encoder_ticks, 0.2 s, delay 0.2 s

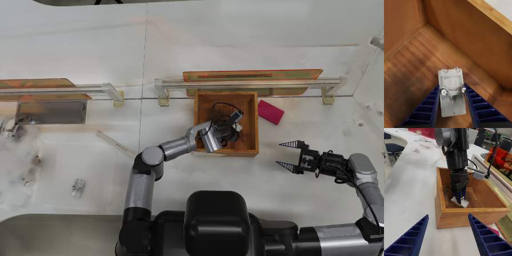R joints -20 -91 51 -81 2 -69 -53, 312 -302 233, 25 91 -34, 96 -17 24, 71. L joints -74 16 -79 -63 60 39 63, 457 -133 76, 34 -47 -82, -73 -68 10, 46. Camera 139 -10 1406, 24 6 -97, 1 -100 -6
1825,1012,2629,1131,2076,1265,1441,71,1202,2233,1154,1337,2728,2492,2760,46

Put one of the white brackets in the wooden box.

1825,1012,2629,1131,2076,1265,1441,72,1221,2202,1147,1399,2736,2459,2794,0
